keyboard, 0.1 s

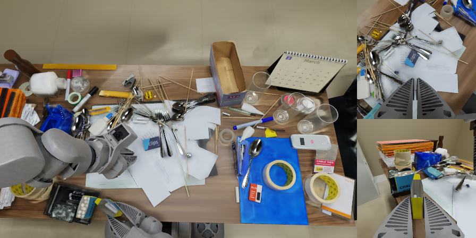R -204 764 -18, -75 47 46, 52 0 85, 30. L -154 712 139, 20 96 19, 65 1 -76, 7. Camera 812, -1 94 34, 100 1 0

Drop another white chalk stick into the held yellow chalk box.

R> x2 L> a4 r3 s11 e7 x6
